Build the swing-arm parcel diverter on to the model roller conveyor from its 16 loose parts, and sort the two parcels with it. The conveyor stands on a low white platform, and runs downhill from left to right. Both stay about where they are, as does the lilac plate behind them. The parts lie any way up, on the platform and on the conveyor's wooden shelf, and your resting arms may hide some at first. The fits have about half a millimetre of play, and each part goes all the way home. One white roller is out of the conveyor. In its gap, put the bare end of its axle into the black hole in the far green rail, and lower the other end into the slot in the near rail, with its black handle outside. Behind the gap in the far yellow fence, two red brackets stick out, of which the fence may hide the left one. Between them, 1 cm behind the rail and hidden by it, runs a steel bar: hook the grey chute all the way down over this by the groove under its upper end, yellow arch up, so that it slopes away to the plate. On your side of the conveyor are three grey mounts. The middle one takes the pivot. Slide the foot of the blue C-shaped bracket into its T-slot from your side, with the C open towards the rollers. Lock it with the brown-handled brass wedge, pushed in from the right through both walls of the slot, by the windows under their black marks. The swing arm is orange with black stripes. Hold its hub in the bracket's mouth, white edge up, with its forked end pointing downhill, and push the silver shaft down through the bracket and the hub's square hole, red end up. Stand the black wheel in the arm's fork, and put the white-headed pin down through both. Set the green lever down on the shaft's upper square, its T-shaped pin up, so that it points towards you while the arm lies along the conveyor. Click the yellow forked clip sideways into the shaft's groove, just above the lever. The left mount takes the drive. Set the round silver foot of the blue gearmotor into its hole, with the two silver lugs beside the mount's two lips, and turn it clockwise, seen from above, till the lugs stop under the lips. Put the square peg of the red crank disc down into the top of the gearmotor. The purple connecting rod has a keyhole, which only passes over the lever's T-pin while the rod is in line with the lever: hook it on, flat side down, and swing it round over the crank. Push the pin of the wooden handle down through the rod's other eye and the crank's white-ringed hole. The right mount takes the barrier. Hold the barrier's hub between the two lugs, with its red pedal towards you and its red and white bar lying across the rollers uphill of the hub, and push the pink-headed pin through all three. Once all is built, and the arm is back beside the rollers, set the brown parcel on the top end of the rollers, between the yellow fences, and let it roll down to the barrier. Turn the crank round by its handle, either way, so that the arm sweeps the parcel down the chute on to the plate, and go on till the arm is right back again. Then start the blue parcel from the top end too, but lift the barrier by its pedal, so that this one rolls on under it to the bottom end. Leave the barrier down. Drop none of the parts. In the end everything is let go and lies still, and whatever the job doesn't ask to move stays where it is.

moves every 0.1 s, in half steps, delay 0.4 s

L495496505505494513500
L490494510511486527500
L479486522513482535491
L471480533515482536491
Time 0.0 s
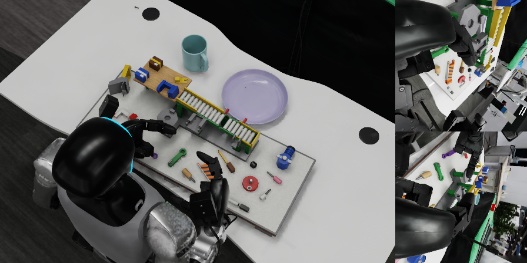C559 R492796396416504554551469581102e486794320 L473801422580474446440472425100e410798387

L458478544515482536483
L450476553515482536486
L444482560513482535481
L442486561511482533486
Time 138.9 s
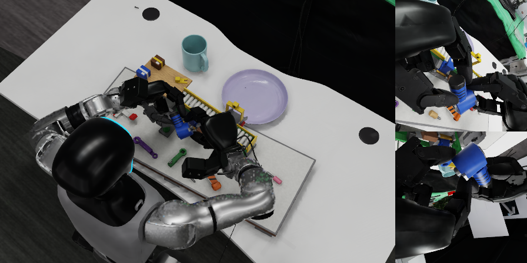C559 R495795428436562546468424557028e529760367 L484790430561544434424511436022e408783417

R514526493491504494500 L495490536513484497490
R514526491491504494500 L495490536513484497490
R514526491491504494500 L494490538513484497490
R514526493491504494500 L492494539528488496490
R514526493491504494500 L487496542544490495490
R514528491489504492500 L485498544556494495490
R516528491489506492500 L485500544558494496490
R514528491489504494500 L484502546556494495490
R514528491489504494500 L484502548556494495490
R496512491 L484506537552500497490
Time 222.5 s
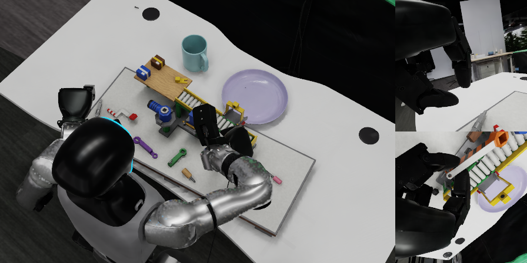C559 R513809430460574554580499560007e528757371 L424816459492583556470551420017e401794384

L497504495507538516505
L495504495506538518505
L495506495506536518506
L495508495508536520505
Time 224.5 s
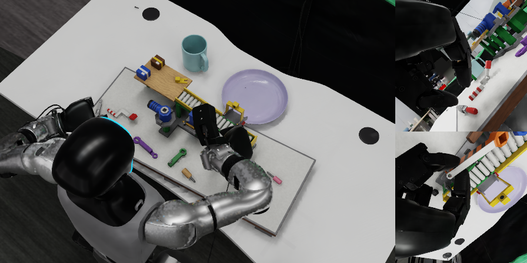C559 R513809430460574554580500560007e528759370 L426825453515569571401511510019e389778399

L490492510
L490492510
L492494511
L494496507
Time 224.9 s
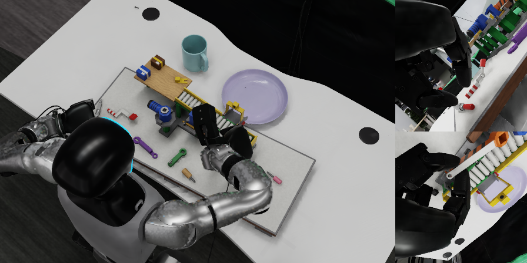C559 R513809430460574554580500560007e528760370 L426827453515569571401508514019e389778400

L495498505
L500496502
hold
hold
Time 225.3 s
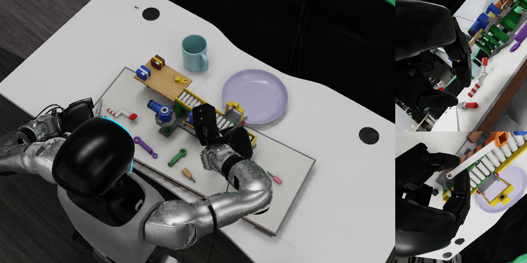C559 R513809430460574554580500560007e528760370 L425826454514568572401507513019e389778400

hold
hold
L499512496500502502500
L498522491
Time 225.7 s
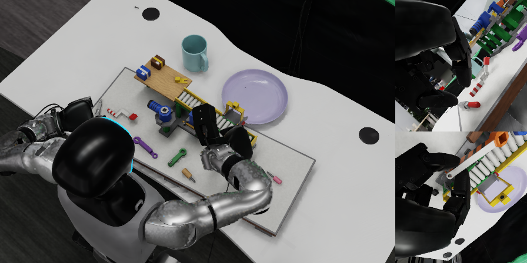C559 R513809430460574554580500560007e528760370 L425826454514568572401507512019e389778400

L496526491500504502500
L499524494
L500520498
L502520500
L502520502
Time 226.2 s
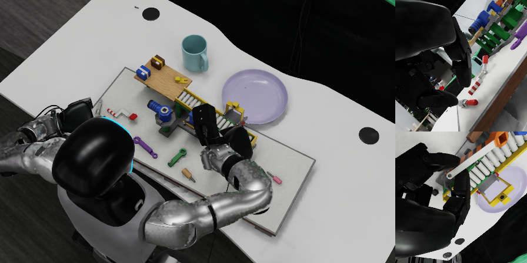C559 R513809430460574554580500560007e528760370 L425827454514568572401507512019e389778400

L503520505
L502516502
L500512498498504502493
L501510496498504502493
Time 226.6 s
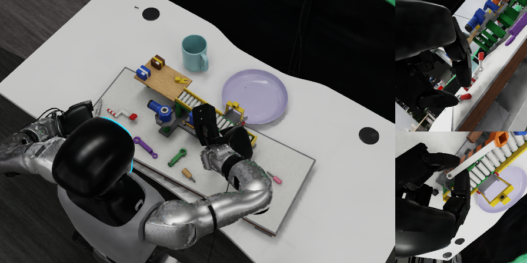C559 R513809430460574554580500560007e528760370 L425830454514568572401507513019e391780400

L503508495498504502482
L503506495500502502484
L503506495500502502492
L503506495
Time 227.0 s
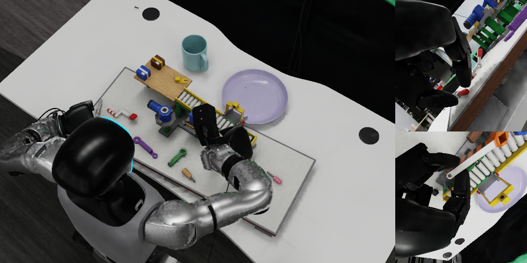C559 R513809430460574554580500560007e528760370 L424832455514568572401507513018e392782402

L503506495
L503504496
L503504496
L501504496
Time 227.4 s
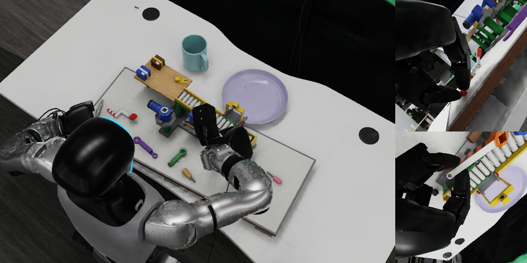C559 R513809430460574554580500560007e528760370 L425832455514568572401507514004e393782402

L501504496
L501504496
L501504496
L501504496
L500504498
Le499494506
L500504498
L499504496
L497504495
L496504497
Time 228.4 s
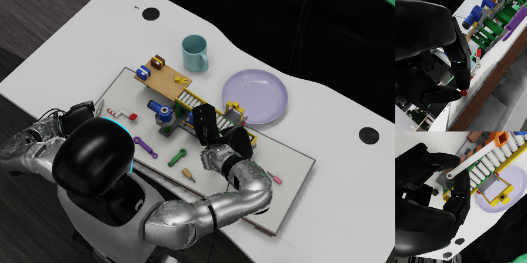C559 R513809430460574554580500560007e528760370 L425832455515567573401506515004e393782402

L496504497
L497494495
L497486495
L498468498
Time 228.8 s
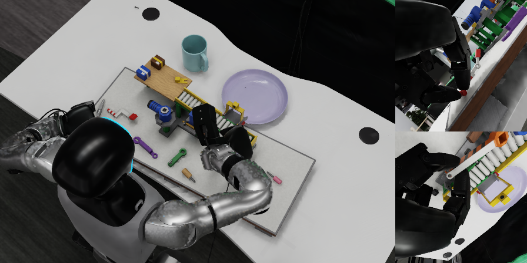C559 R513809430460574554580500560007e528760370 L425832455515567573401506515004e392781402

L499450506
L499452512505498495499
L503466515506498493499
L501482515505498495499
L497484514505498497499
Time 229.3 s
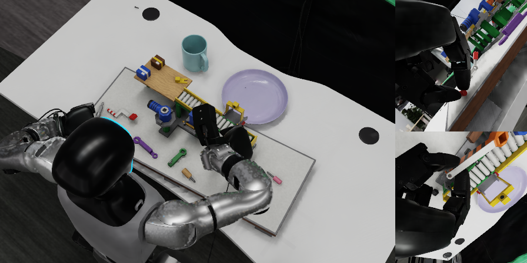C559 R513809430460574554580500560007e528760370 L425830453514571570401504515004e390779402

L497484514507498497499
L497484514507498497499
L498488512505498497499
L499492506
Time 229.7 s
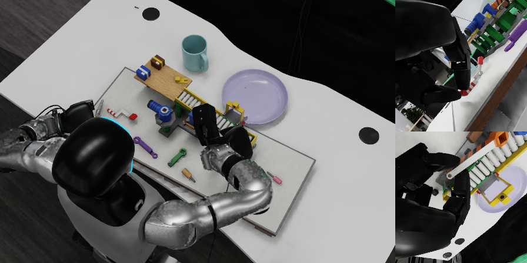C559 R513809430460574554580500560007e528760370 L425828453515570569401506516004e389777401

L499496504
hold
hold
hold
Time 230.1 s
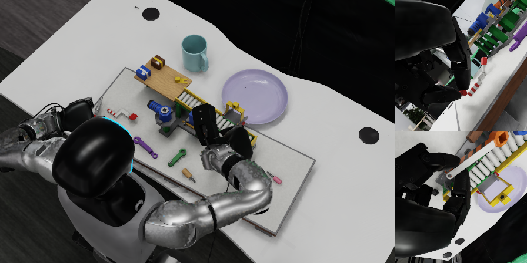C559 R513809430460574554580500560007e528760369 L425826454515569571401507515004e389776402

R510488490 L506488501486494499499
R520474482 L510478500471490500499
R504490493500500500497 L526456495460486498499
R477514512 L535444491456486495499
R479518514 L545432491458488493499
R496508507 L549430492462488494499
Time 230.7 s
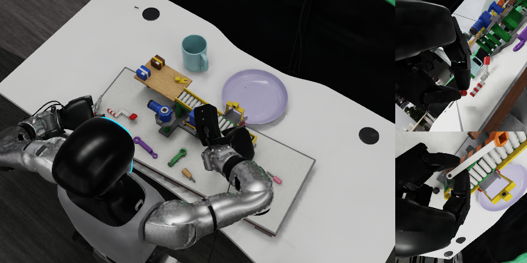C559 R515808429461574554581499559007e529759369 L425825455513571569401507512004e388775402

L544440493470490496499
L546440493473490494499
L548436494470490496499
L550434494470492496499
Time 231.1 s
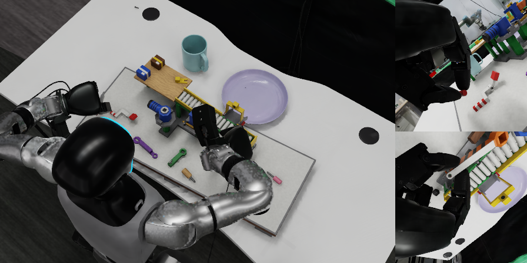C559 R513809429460574554580499560007e528760369 L431813454508587548400509500004e387767406

L553436493470490496499
L555440491470490496499
L553446491470490496499
L555452491468490497499
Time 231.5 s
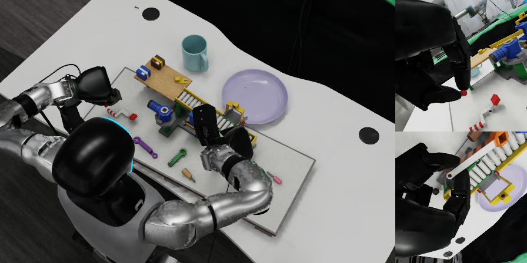C559 R513809429460574554580499560007e528760369 L439802454507594534401510493004e388763410

L557454492467488499499
L553460491469488500499
L555466491467488499499
L561468492465488499499
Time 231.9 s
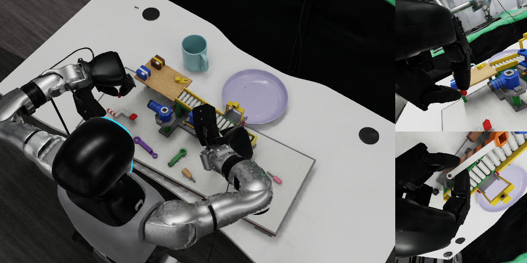C559 R513809429460574554580499560007e528760369 L450791453508598519402511486004e392762415

L554472495470490498499
L554480497469488500499
L564480497465486499499
L553482499473490501499
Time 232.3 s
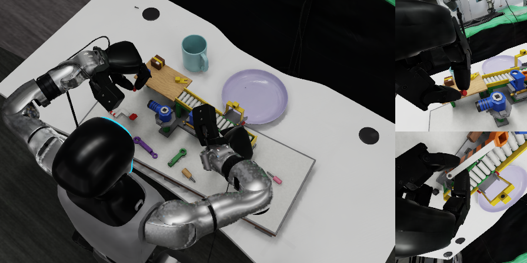C559 R513809429460574554580499560007e528760369 L460784452509600504403510479004e399763421

Re501510494 L553488501471488502499
Re501510494 L564490499467486499499
R502494502 L576492498462486498499
R503492505 L570498498460484498499
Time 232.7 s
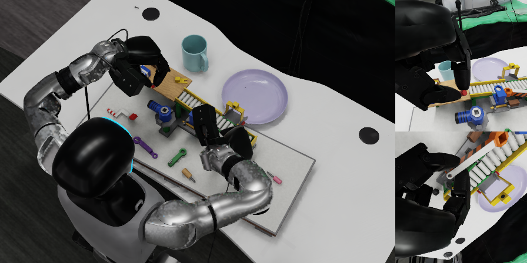C559 R513809429460574554580499560007e528760369 L472779450511598483405506471004e411765428

R502496500 L543498501476490499499
L536502502476490499499
L541502500476492499499
L541500498478492497499
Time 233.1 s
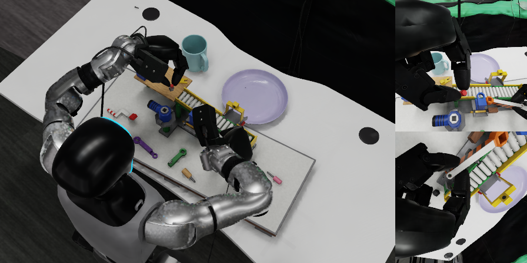C559 R513810429460574554580500560007e528761369 L483778450513593465407500464004e421765431

L531502498480492498499
L527502498480494498499
L527500498482496496499
L523496499486496497499
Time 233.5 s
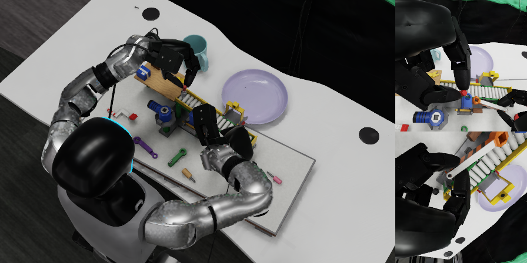C559 R513809430461574555580499560007e529761369 L490780450517585450410493458004e429765432

L519496498487498495499
L517496497485498495499
L517498497485498495499
L517500495484496497499
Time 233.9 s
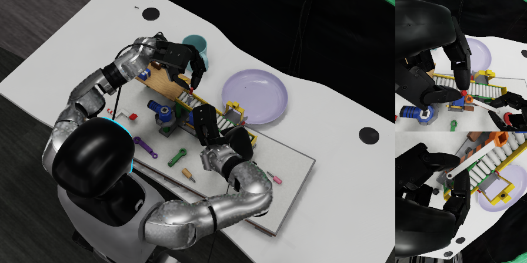C559 R513809429460574554580499560007e529761369 L494783449520576438412486454004e434766431

L513494495493500496499
L511488496
L509486496
L509486496
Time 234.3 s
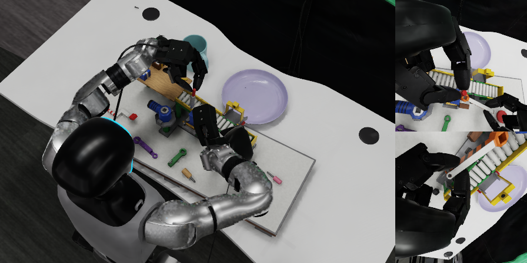C559 R513809429460574554580499560007e529761369 L495786450524568431414481452004e436767431

L509484494505506497499
L509486494504506499499
L507488495
L505492497
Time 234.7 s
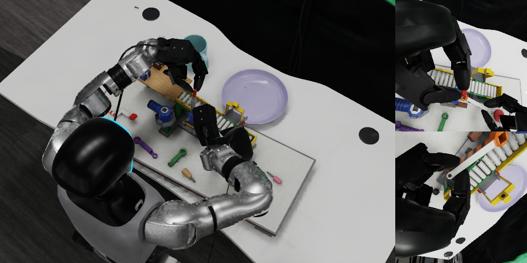C559 R513809429460574554580499560007e529761369 L495786450525566429415480451004e437767431

hold
hold
hold
hold
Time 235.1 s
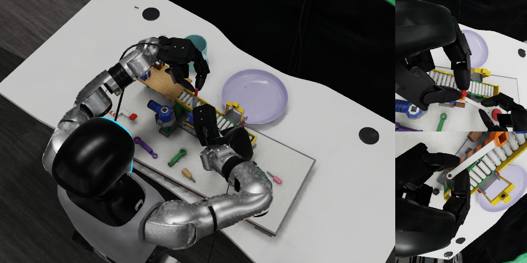C559 R513809429460574554580499560007e529761369 L496784449524567430414482453004e437767431

hold
R500500502498504500497
R500500502498506502497
R500502502497506504497
hold
R497500505
R492502507
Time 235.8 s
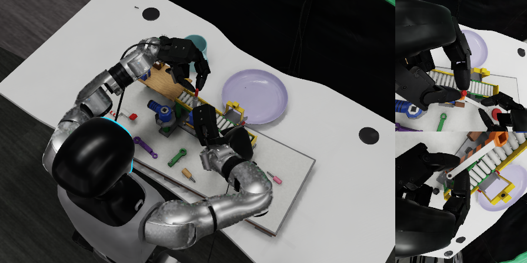C559 R513809429461575554581500559007e528761369 L496784449524567430413482453004e438766431

R492502509
R494502509
R494500509
R492500511
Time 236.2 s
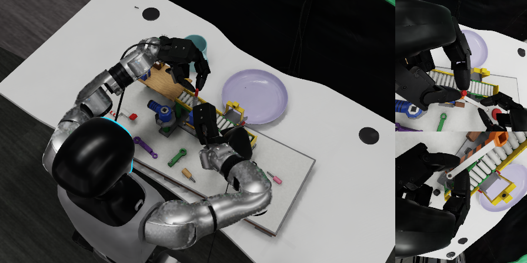C559 R512810430461574554582501558007e528761370 L496784449524567430413482453004e438766431

R492498511
R492496511
R492496511
R492496511e493512505
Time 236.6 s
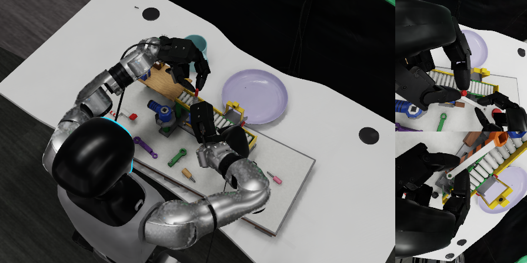C559 R511810431461574554582501558007e527762371 L496784449524567430413482453004e438766431

R492498511e493512505
R494498511
R496498509
R499500506
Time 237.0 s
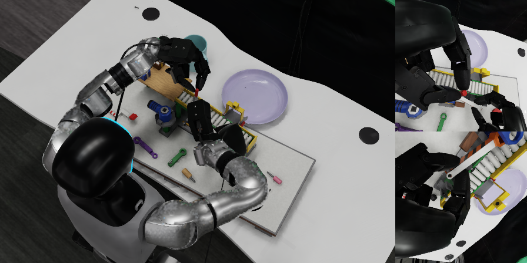C559 R509810432461574554582501557007e526763373 L496784449524567430413482453004e438766431

hold
hold
hold
hold
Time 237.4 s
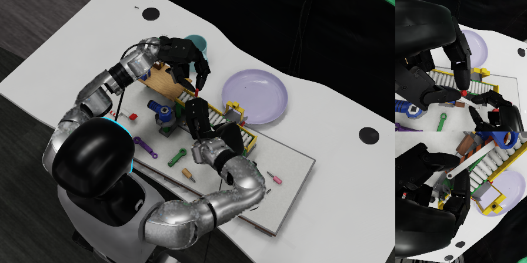C559 R508810434461574554582501557007e525764373 L496784449524567430413482453004e438766431

hold
hold
L502502500503488495499
L502502500508476489499
L500500500511470486499
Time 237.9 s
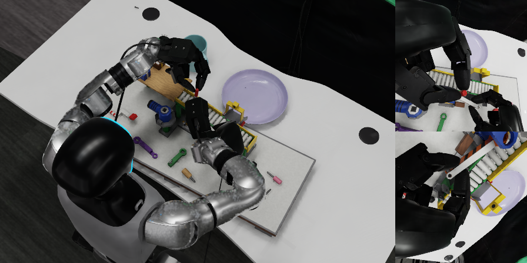C559 R508810434461574555582501557007e525764374 L496784449524567430413482453004e437767430

L500498502511472488499
L499502504506482491499
L499506506503490495499
L499512506
L499518504
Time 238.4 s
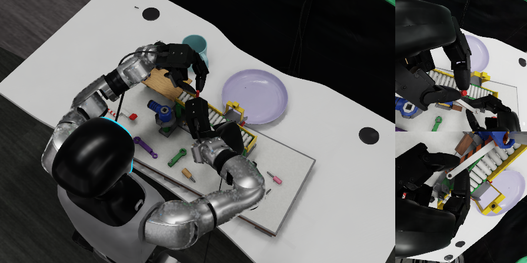C559 R508810434461574555582501557007e525764374 L497785448537569437420489441004e434771430

L497514504
L497508504
L497504504
L497504504
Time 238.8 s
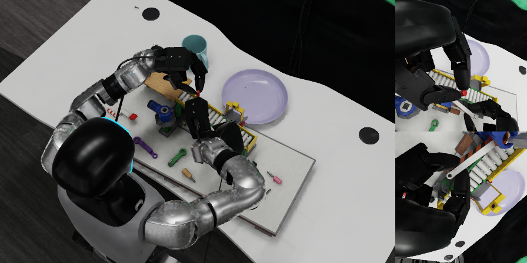C559 R508810434461574555582501557007e525764374 L497786448540569439422492438004e433773429

L497504504
L497504504
L497502504
hold
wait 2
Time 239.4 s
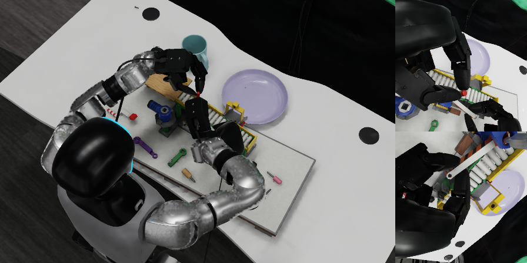C559 R508810434461574555582501557007e525764374 L497787449541569440422492438004e433774428

L500504502
L500508502
L500512502
L500512500
L500512498
L500512498
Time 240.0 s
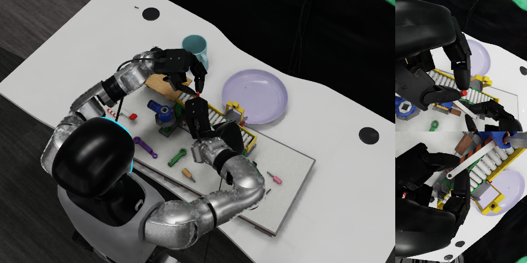C559 R508810434461574555582501557007e525764374 L497788449541569440422492437004e432774428

L500512498
L500512500
L500508500
L500504498
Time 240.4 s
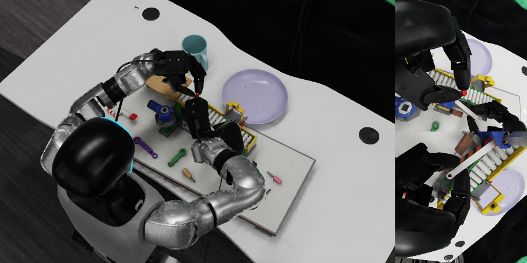C559 R508810434461574555582501557007e525764374 L496790449541569440423492437004e432775428

hold
hold
hold
hold
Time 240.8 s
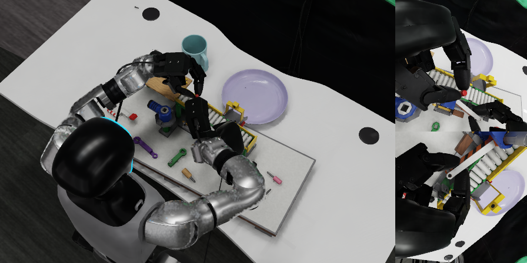C559 R508810434461574555582501557007e525764374 L496791449541569440423492437004e432776427

hold
L502500498496502499499
L500502498
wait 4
L500496500498500498499
L500494500496498497499
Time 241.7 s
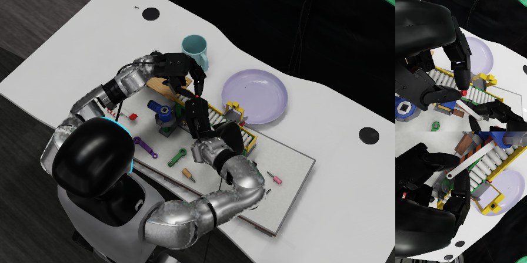C559 R508810434461574555582501557007e525764374 L496792449541568439422491438004e432776427

L500496500
hold
hold
hold
hold
